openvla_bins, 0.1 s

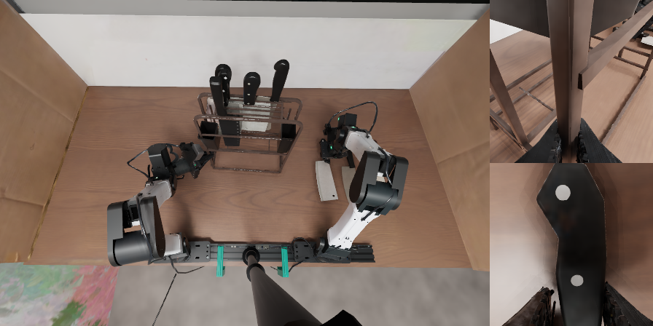R 350 -38 964, -3 20 98, 100 -3 4, 29. L -128 -31 826, 81 -38 45, 54 78 -31, 11. Camera 895, 1 -38 -93

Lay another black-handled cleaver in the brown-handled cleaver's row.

128 128 128 127 128 128 0 128 128 128 128 128 128 0
